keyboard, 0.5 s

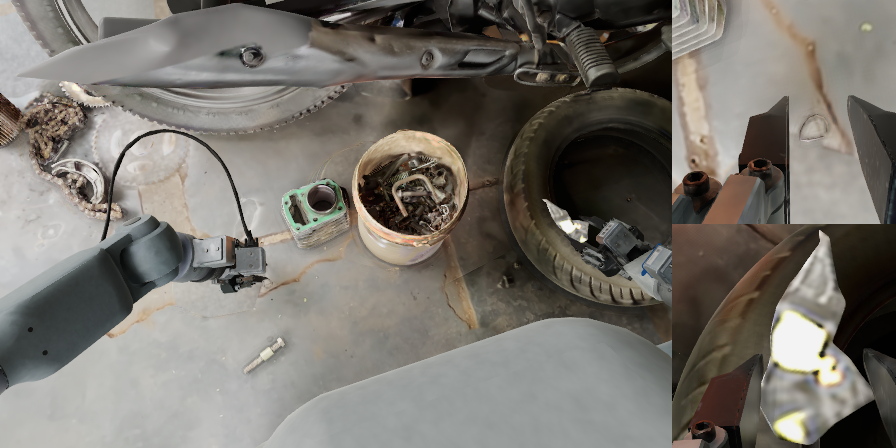R 438 1027 287, -37 71 60, 62 -29 73, 42. L -134 1064 215, 45 89 9, 7 6 -100, 24. Camera 1190, 0 96 28, 100 0 0

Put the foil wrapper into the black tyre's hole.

R> d58 f23 w33 e5 l4 x42 L> a45 f15 w11 k2 q4 j2 x1
